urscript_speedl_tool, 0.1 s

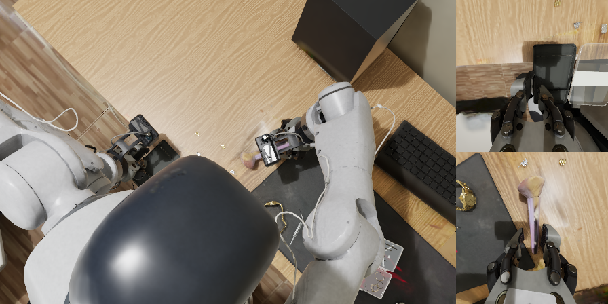R 123 1251 221, -45 87 -17, -35 0 94, 35. L -206 1253 195, 35 88 31, 69 -2 -73, 1. Camera 1275, 0 99 17, 100 0 0

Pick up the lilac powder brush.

speedl(in_tool([0.003, 0.000, -0.002, 0.00, 0.00, 0.00]), a=5) # right
rq_move(178) # right
speedl(in_tool([-0.040, 0.010, -0.025, 0.11, 0.05, 0.01]), a=5) # left
rq_move(255) # left
